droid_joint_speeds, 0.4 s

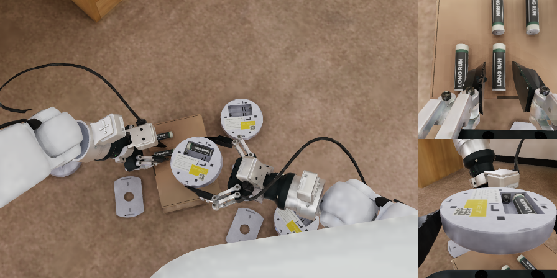R joints -59 54 -18 84 21 24 -20, 364 24 216, 49 85 -18, 87 -50 0, 97. L joints 2 -54 81 -64 -42 -6 29, 432 83 74, 2 -57 -82, -100 -4 0, 30. Camera 102 37 1192, 30 -5 -95, -16 -99 0

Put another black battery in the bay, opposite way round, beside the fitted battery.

[0.00, 0.00, 0.00, 0.00, 0.00, 0.00, 0.00, 0.43, -0.01, 0.01, 0.00, -0.03, 0.01, 0.00, -0.01, 1.00]
